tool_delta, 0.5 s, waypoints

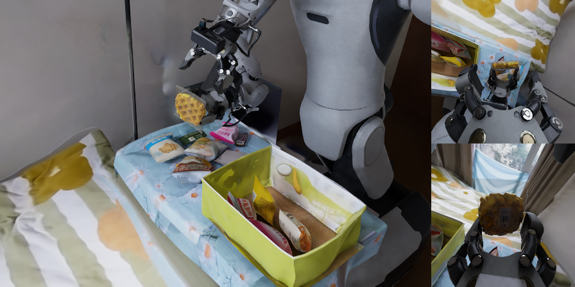R -68 455 795, -67 -11 -74, -67 -35 66, 83. L -39 366 783, -50 82 -28, -79 -30 53, 99. Camera 711, 0 57 82, 100 0 0

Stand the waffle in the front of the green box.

R501500500500500500498 L503500526500500500513
